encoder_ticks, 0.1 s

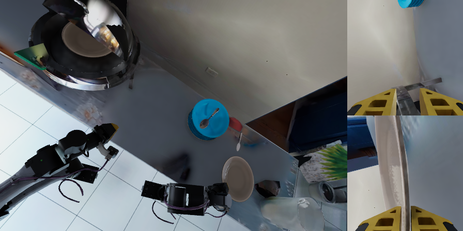R joints -82 79 19 29 -25 81, 116 -556 81, 52 -72 -46, -20 43 -88, 5. L joints -37 27 41 -33 0 90, 186 90 279, 75 -57 -32, -26 19 -95, 18. Camera -4 0 988, 42 -17 -89, 23 -93 28
1113,2944,2269,2378,1769,2975,5,1626,2352,2519,1668,2051,3069,18

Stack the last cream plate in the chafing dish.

1113,2938,2275,2468,1768,2975,0,1626,2352,2519,1668,2051,3069,18
